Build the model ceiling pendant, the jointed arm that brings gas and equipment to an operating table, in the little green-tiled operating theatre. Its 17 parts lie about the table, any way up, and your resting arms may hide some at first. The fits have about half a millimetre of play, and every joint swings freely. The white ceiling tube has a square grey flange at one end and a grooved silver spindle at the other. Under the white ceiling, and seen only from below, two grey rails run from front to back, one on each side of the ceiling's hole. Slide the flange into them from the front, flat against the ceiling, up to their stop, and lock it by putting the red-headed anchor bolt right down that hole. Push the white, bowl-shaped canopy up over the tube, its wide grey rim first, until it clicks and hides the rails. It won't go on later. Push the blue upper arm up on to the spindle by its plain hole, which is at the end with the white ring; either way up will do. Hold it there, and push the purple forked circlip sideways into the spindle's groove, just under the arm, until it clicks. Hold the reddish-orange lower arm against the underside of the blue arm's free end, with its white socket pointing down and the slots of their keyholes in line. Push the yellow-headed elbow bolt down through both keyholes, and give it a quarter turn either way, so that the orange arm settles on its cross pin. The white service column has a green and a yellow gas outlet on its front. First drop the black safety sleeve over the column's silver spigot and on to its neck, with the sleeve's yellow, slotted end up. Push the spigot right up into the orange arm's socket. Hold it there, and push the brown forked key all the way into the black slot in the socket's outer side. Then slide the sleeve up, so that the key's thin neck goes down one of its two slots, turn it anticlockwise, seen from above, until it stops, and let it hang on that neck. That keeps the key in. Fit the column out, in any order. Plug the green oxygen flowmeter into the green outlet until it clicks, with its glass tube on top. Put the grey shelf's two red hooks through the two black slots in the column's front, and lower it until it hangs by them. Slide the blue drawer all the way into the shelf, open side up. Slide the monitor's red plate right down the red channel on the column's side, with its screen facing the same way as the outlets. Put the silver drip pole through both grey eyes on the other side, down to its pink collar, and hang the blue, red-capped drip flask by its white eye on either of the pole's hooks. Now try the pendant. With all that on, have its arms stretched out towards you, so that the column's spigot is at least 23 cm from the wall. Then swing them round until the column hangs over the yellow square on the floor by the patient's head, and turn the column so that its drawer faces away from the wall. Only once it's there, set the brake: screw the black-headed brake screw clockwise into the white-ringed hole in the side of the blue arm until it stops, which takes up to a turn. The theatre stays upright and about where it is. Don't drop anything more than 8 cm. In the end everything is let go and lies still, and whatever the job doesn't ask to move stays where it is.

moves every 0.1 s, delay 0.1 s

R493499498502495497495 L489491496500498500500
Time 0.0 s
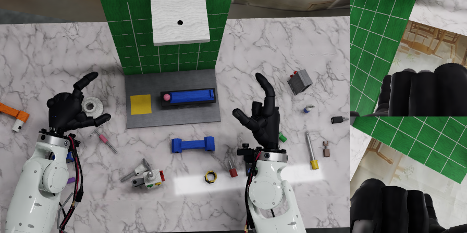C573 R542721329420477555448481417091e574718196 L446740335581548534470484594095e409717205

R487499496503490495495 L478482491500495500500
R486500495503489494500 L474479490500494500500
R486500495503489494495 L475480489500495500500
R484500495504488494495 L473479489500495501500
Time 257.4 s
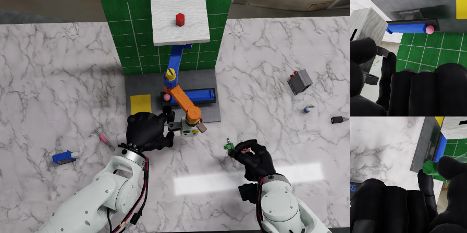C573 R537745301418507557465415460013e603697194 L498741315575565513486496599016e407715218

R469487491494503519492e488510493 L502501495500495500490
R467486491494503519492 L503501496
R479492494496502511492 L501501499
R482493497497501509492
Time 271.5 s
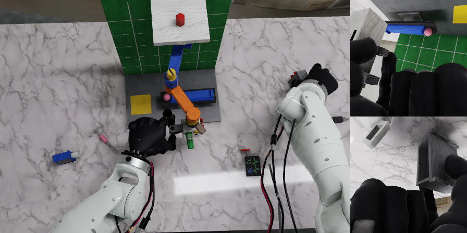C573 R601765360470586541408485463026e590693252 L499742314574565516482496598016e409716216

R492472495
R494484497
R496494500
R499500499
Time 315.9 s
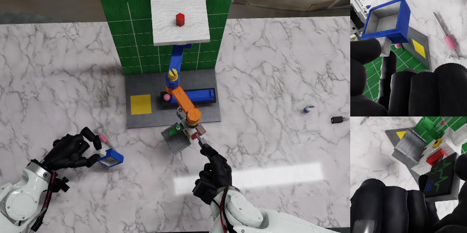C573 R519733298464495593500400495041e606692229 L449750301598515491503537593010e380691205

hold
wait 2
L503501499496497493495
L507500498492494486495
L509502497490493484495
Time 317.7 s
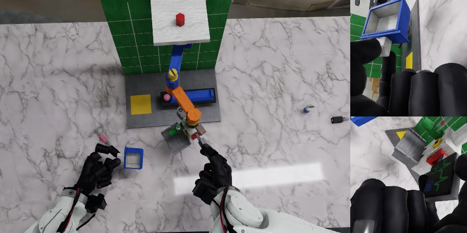C573 R519734298464496593500400495041e606692229 L462752298580463546500578563010e391702193

L512498497487488491495
L512498497487488492495
L513497498487488493495
L513497498487487493495
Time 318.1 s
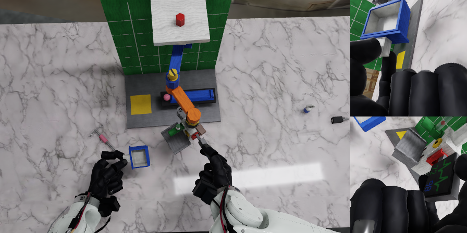C573 R519734298464496593500400495041e606692229 L466752297566466566499588547010e397706189

L513497498487487493495
L514497497486488494495e521513495
L514497498486488494495e523514497
L516495499487488494495
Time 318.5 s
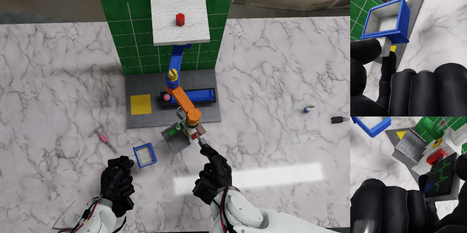C573 R519734298464496593500400495041e606692229 L470753296550476583500596527010e406711186

L516495499487488495495
L515495499488488495495
L513495500489490495495
L511497500491492496495
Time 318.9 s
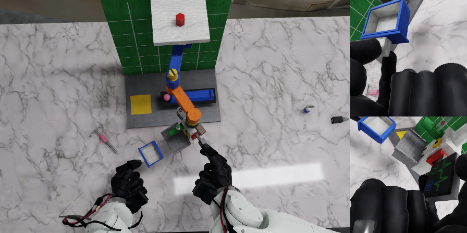C573 R519734298464496593500400495041e606692229 L475752295534490594503600509010e417716186

L508496503496496498495
L508497504
L507499505
L507500504
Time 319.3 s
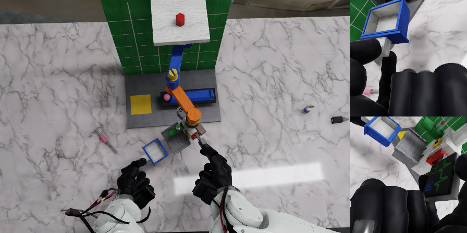C573 R519734298464496593500400495041e606692229 L478751296530493595504600506010e423718187

L504500503
hold
hold
hold
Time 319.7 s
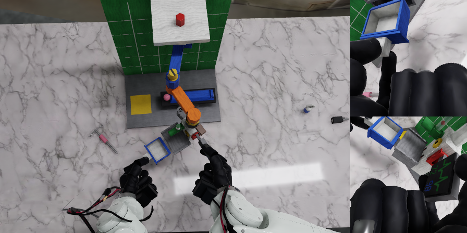C573 R519734298464496593500400495041e606692229 L479751297530493595504600506010e424719188

hold
L502499501500501500495
L503499502
L505500503
L506500504
L507500504
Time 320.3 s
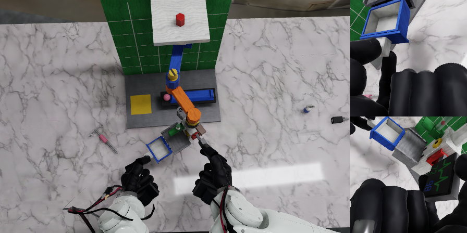C573 R519734298464496593500400495041e606692229 L481751298531493595504600506010e425719189

L506499504
L506500504
L506500504e511502499
L505499503e509501498
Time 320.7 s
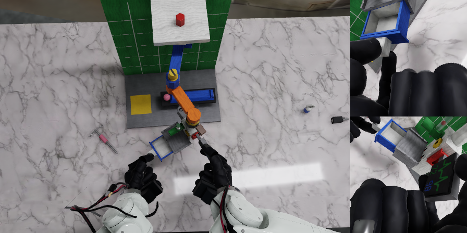C573 R519734298464496593500400495041e606692229 L483751299532493595504600506010e427720190

hold
hold
hold
L501501502500501501495
L503501504500502502495
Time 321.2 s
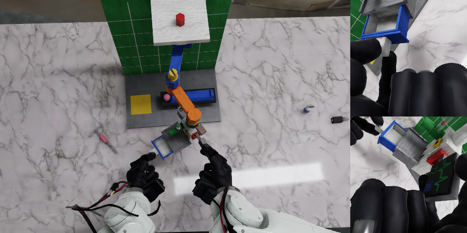C573 R519734298464496593500400495041e606692229 L484751300532493595504600506010e429721191

L506500505
L508500505
L509500505
L510500505e514502501
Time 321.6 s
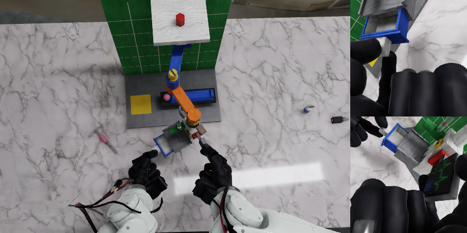C573 R519734298464496593500400495041e606692229 L486751302533493594503600506010e432721193

L509500504e515501499
L508500503
L507500502
L507500502
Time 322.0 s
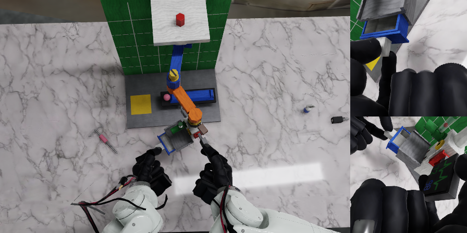C573 R519734298464496593500400495041e606692229 L488751304532494594502600506010e435722193

L508499502
L510499502
L511499502e512500499
R498499499 L510499501e510500497
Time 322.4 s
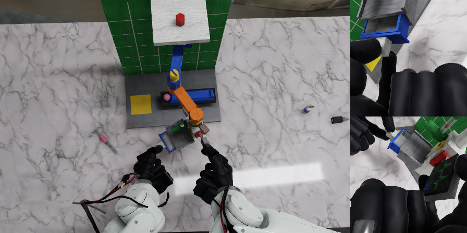C573 R520734298464496593500400495041e606692229 L488751305532494595501600506010e437722194

R498499499 L508499499
R497499499 L508499498
R497499499 L507499498
R497499499 L507499498
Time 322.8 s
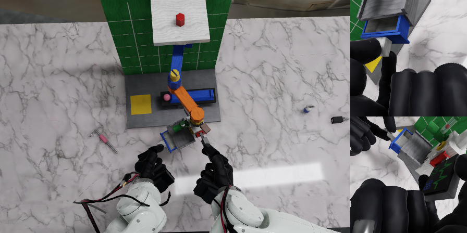C573 R520734298464496593499400495041e606692229 L489751305532494595501600506010e438722194

R497499499 L507499498
R497499499 L506499498
R497499499 L506499498
R497499499 L506499498
R497499499 L506499498
R497499499 L506499498
R497499499 L506499498
R497499499 L506499498
R497499499 L506499498
R497499499 L506499498
R497499499 L503500497
R497499499 L501500496
R497499499 L499500495
R497499500 L497500495
R498499500 L498500496500500499522
R498499500 L499500498500500499522e502499495
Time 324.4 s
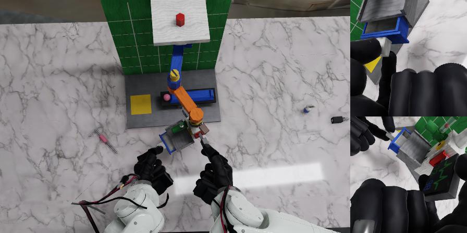C573 R519734298464496593500400496041e606692229 L488751304533493594503600506010e438722192

L500501499500500500512
L497500501
L497500501
L497500500
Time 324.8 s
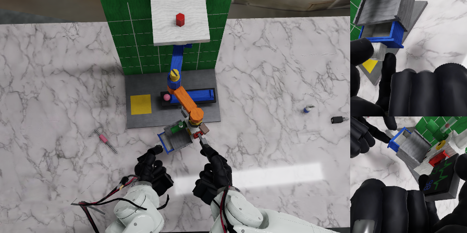C573 R519734297464496593500400496041e606692229 L489751303533493594503600506022e438722191

L498500500
L493501497
L488501495
L490501495
L492501498500500500491
L493502499500500499491
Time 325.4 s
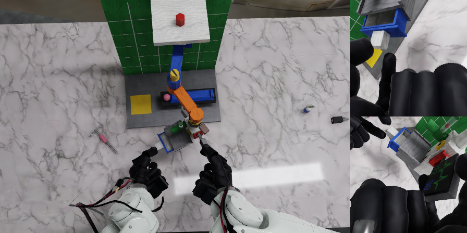C573 R519734297464496593500400496041e606692229 L485752302533493594503600506022e435721189

L492502500
L495501500
L496502501500501500485
L496503503500501500485e503500498
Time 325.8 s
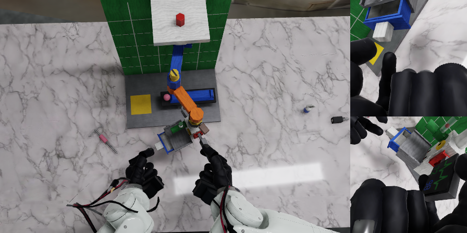C573 R519734297464496593500400496041e606692229 L483752302533493594503600506001e434721189

L495504504e503500499
L497503502
hold
hold
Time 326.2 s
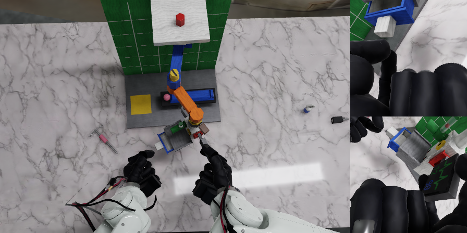C573 R519734297464496593500400496041e606692229 L481753303533493594503600506000e435721189

hold
L501502504
L502503507
L504501508
L506500507
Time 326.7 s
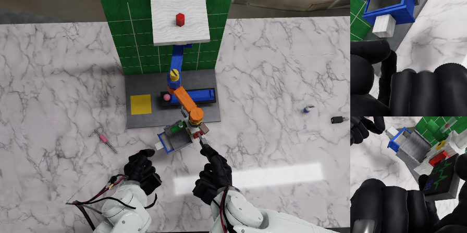C573 R519734297464496593500400496041e606692229 L482754305533493594503600506000e435721190

L507499505
L507499504
L508499503
L507499504
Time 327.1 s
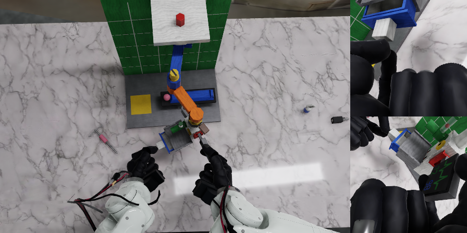C573 R519734298464496593500400495041e606692229 L484754306533493594503600506000e437722192

L507499504
L507498504
L507498503
L507498503
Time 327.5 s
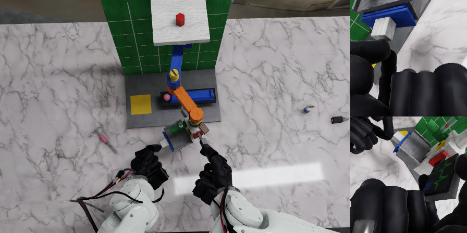C573 R519734298464496593500400495041e606692229 L487754308533493594503600506000e439722194

L505499502
L502499501
L502499501
L502499501
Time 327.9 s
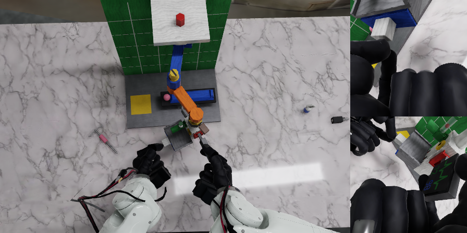C573 R519734298464496593500400495041e606692229 L487754308533493594503600506000e437722194

L502499501
L502498500
L501498500
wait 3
L492500497503505505514
L484501494505511511506
L477503492505513514500
L476503492505514514500
L482502495506514514505
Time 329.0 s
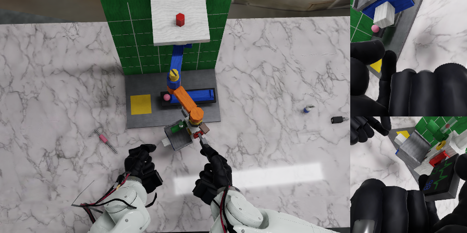C573 R519734298464496593500400495041e606692229 L481753306550493586489598514004e427721194

L487503497506513515506
R502500501500497500490 L491502500506513514505
R504500502500493499490 L492501502506514514500
R508499504500488498490 L492501503506514514500
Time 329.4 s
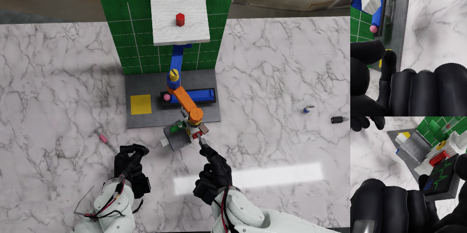C573 R519734298459496591500400496041e608689229 L478754306567498575474593526004e415718197

R509499505500483498490 L492501503506514513500
R511498507500482498490 L491502502507514513500
R512498509500483497490 L490503502507513514500
R511498510500483497490 L490504503507513514505
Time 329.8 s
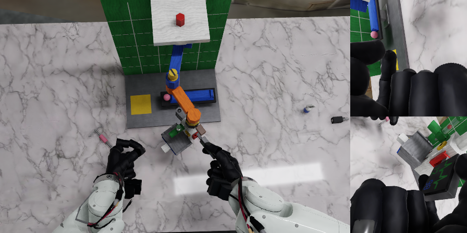C573 R521733299437498577499400497041e615679226 L475754306580505560464584541004e405714202

R511499511501483497490 L490504503507514513505
R510499512501483498490 L488504503507514513505
R510498513500483498490 L488503503507514513500
R509498514500483497490 L488503504507514512500
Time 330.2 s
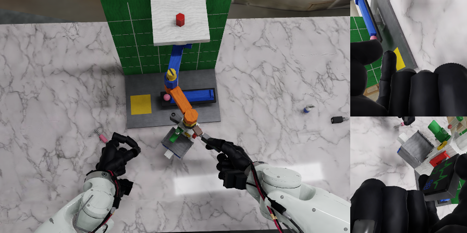C573 R523733302418500558499400497041e617673226 L472755307589515544460573556009e396708207

R509498515501483497490 L488503504507514512500
R507498515501483498490 L487504504508514512505
R506498515501484498490 L488504504508514512505
R504498516501483498490 L487505504508514512505
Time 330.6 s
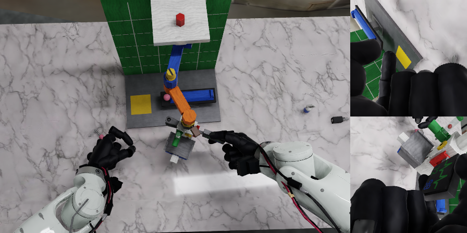C573 R525733306406502535496400496041e616672230 L469756308593526527463559571012e389701212

R503498517500483498490 L487504505508514511500
R503498517500483498490 L485504505508514511500
R502498517500483498490 L485504505508514511500
R501498517500484498490 L485504505508514511505
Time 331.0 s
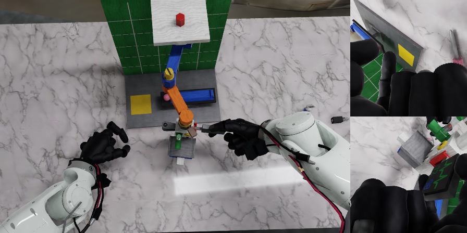C573 R525732311400504508495400496041e612674239 L465757309592537511472545585014e384696216

R500498517500484498490 L486504505508514510505
R499498518500483498490e484488536 L485505506509514510506
R498498518500483498490e481485538 L484505506509515509500
R498498518501482497490 L484505506509515509505
